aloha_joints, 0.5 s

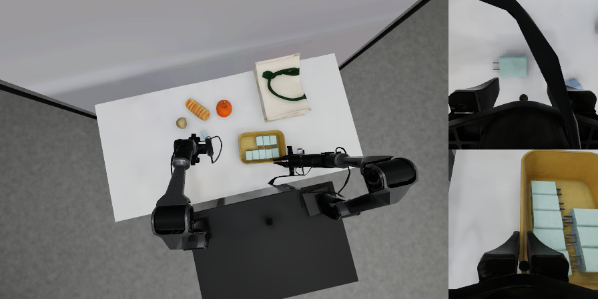R joints -5 121 -26 99 51 -3, 231 -128 63, 12 78 -61, 99 -12 5, 8. L joints -9 120 -72 2 48 93, 366 257 74, 0 1 -100, 98 -21 0, 71. Camera 291 124 895, 6 -1 -100, -20 -98 -1
[-0.155, 2.087, -1.262, 0.034, 0.835, 1.620, 0.71, -0.086, 2.108, -0.457, 1.731, 0.895, -0.055, 0.08]

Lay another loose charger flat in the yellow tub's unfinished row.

[-0.145, 2.082, -1.259, 0.025, 0.836, 1.632, 0.73, -0.086, 2.108, -0.457, 1.731, 0.895, -0.055, 0.02]
